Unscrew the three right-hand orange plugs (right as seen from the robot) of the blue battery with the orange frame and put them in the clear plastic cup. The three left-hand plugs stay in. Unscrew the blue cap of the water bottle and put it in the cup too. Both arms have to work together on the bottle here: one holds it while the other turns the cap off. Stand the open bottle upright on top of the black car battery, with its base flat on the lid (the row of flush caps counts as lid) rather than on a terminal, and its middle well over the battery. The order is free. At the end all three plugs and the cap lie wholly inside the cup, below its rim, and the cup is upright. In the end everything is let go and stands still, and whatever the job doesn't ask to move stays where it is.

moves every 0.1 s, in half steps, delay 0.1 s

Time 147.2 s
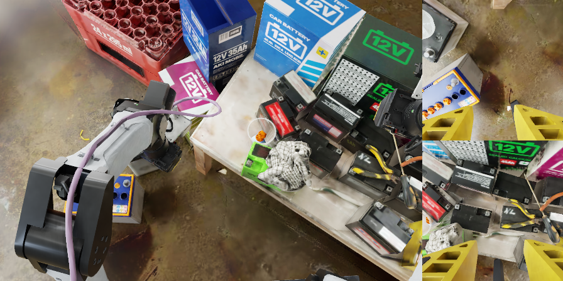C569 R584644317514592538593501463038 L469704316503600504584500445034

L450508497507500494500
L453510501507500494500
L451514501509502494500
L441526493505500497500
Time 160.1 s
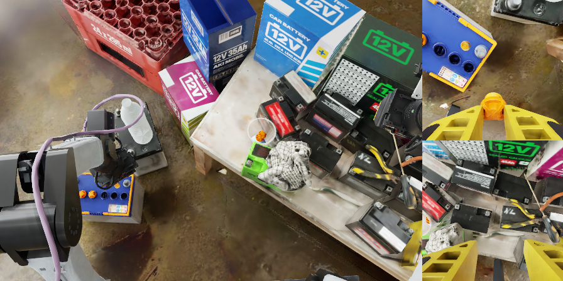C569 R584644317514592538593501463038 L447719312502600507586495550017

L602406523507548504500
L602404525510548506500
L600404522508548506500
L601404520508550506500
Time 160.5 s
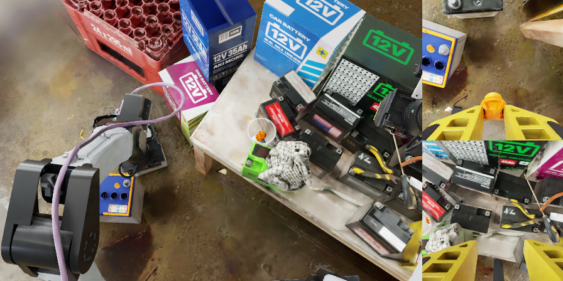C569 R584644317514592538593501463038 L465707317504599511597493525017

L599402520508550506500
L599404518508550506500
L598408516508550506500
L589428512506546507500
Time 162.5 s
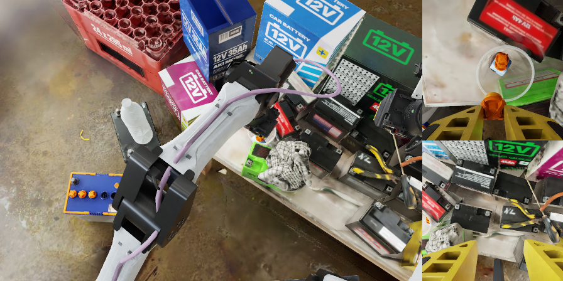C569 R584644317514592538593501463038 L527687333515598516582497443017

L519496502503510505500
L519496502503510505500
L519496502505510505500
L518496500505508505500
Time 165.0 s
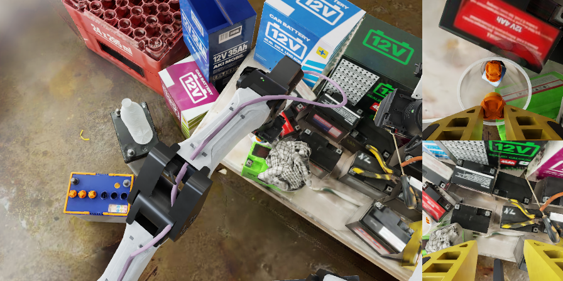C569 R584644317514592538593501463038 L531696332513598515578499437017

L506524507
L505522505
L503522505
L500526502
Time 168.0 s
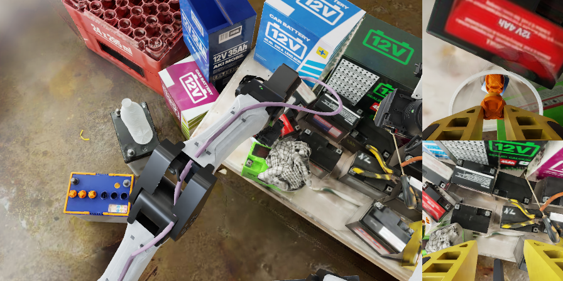C569 R584644317514592538593501463038 L531701333514598517577500437017

hold
hold
hold
L500504498500500500514
L500504498500500500506
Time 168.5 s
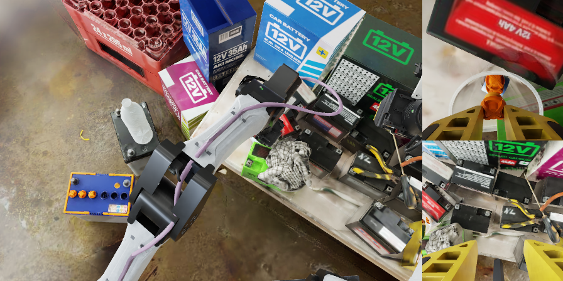C569 R584644317514592538593501463038 L531702333514598517577500437020

hold
hold
hold
hold
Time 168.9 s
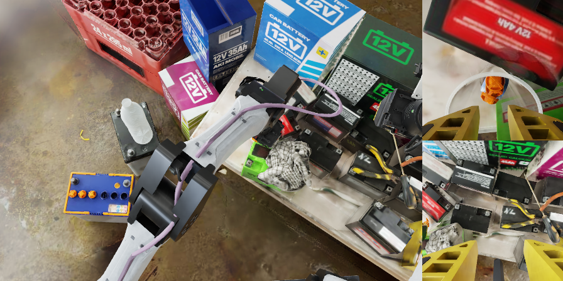C569 R584644317514592538593501463038 L531702333514598517577500437023

hold
L500480500
L500460500
L498424500
L498392500
L487376499501500498540
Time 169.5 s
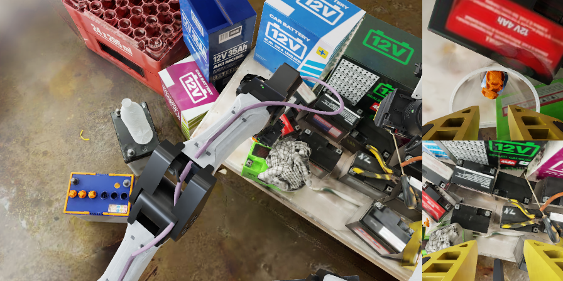C569 R584644317514592538593501463038 L531697334513598517577500437023

L471374490500500500540
L453384482498500500540
L448384481501500498532
L448392488503498495523
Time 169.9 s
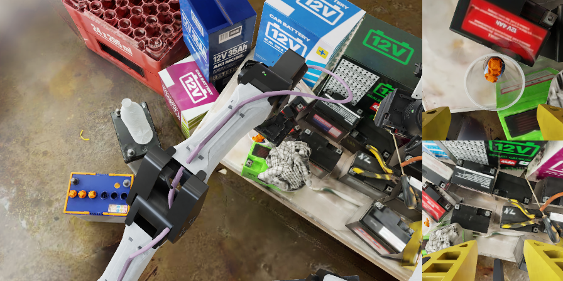C569 R584644317514592538593501463038 L529686332512598515577501436087

L450406489503498495508
L458430489
L468448487
L477460489
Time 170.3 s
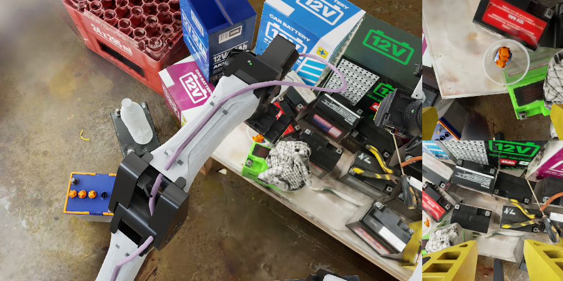C569 R584644317514592538593501463038 L523677331512598517577501437094

L484462491
L486460495
L489458496505500495500
L489456498505500495500
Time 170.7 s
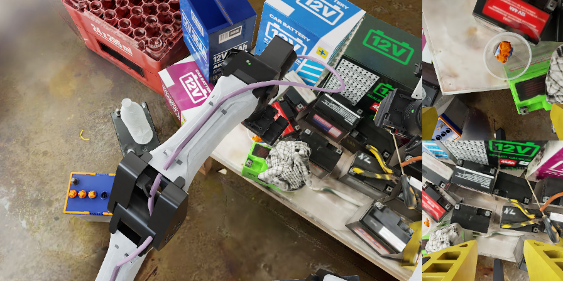C569 R584644317514592538593501463038 L522678330511598515577501436094

L489456498505500495500
L492456502504500493500
L492456502504498493500
L492456502504498493500
L492456502504498493500
L492456502504498493500
L492456502504498493500
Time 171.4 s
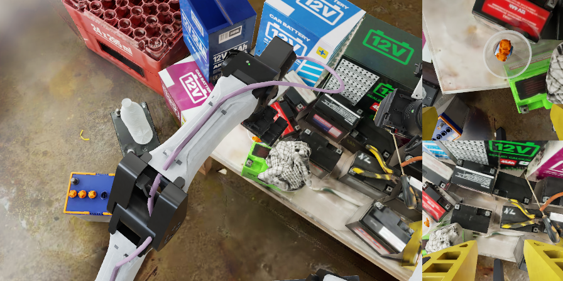C569 R584644317514592538593501463038 L522678330511598515577501436094

L494458501504498493500
L498468500505500495500
L502482500
L504496499
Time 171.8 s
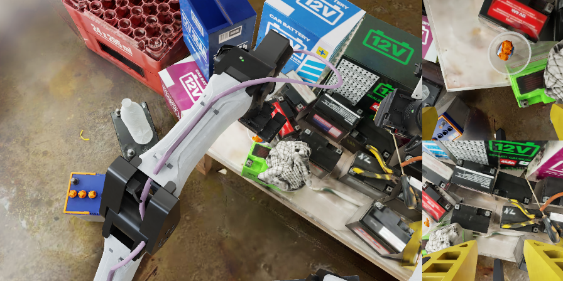C569 R584644317514592538593501463038 L521672330513598518578501437094

hold
L504500499
L504500499
hold
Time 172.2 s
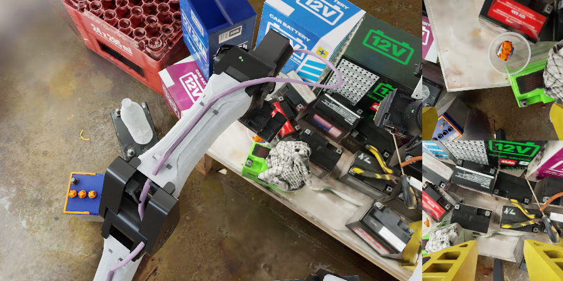C569 R584644317514592538593501463038 L521672330513598518578501437094

hold
hold
hold
hold
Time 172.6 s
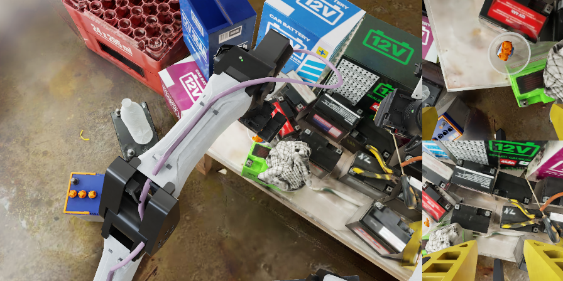C569 R584644317514592538593501463038 L521672330513598517578501437094

hold
hold
hold
hold
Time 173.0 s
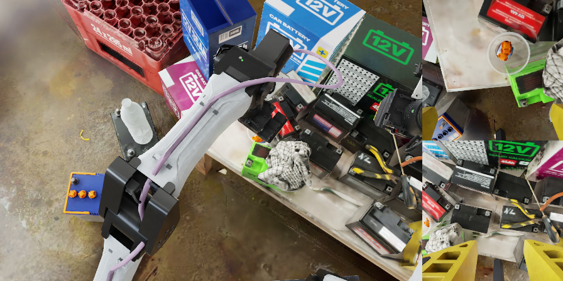C569 R584644317514592538593501463038 L521672330513598517577501437094

done
